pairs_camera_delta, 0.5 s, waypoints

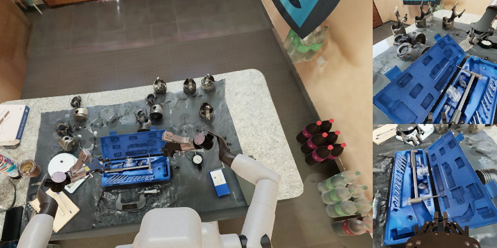R -122 136 1225, -81 21 55, 8 -89 45, 10. L -412 198 1215, 60 -23 76, 68 65 -34, 18. Camera 1264, -2 -45 -89

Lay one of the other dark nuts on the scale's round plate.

R: position x=-63 y=+34 z=-21 rotation rx=+0.1 ry=-6.7 rz=-13.2 grip=-9 | L: position x=+81 y=-5 z=-3 rotation rx=+0.8 ry=+6.9 rz=+11.8 grip=+1
